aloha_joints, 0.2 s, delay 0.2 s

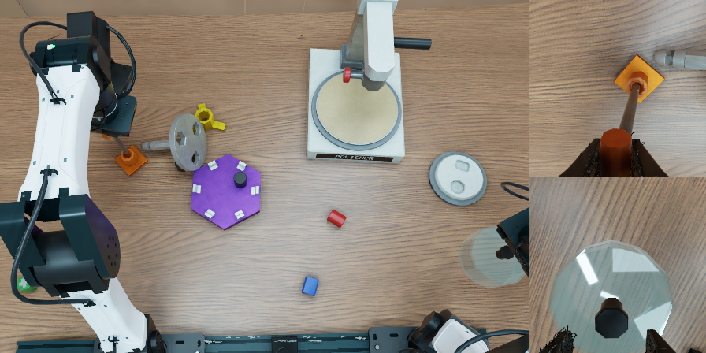R joints -39 71 50 -59 6 25, 160 -409 114, 7 -19 -98, -91 -42 2, 39. L joints 5 113 104 -76 -10 15, 390 313 155, 7 17 -98, -16 -97 -18, 14. Camera 26 45 903, 33 -1 -94, -3 -100 1
[0.092, 1.968, 1.814, -1.330, -0.167, 0.268, 0.16, -0.675, 1.238, 0.878, -1.038, 0.106, 0.431, 0.44]

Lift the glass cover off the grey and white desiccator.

[0.093, 1.955, 1.788, -1.317, -0.166, 0.271, 0.00, -0.676, 1.238, 0.878, -1.038, 0.106, 0.431, 0.44]
